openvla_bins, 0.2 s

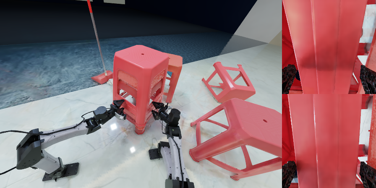R 95 102 715, -62 -50 61, -1 77 63, 94. L -141 84 708, 61 -47 64, -13 74 66, 94. Camera 879, 8 -69 -72

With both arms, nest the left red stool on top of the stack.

136 136 121 130 131 131 255 116 137 119 127 127 128 255
